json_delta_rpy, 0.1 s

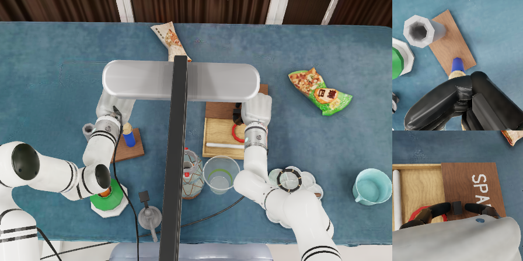R 603 -133 37, 30 46 -84, 95 -20 23, 24, tips 1 101 118, -13 123 146, -18 70 92, -34 75 80, -51 77 69. L 511 171 158, 1 -3 -100, 97 -24 1, 40, tips -1 94 123, 16 130 147, 20 69 88, 37 74 78, 53 77 69. Camera 7 -18 1209, 42 0 -91, 0 -100 0

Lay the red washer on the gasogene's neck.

{"right": {"position": {"x": -4.2, "y": -7.0, "z": 13.3}, "rotation": {"roll": -0.3, "pitch": -0.2, "yaw": 0.2}, "grip": 0.29}, "left": {"grip": 0.46}}
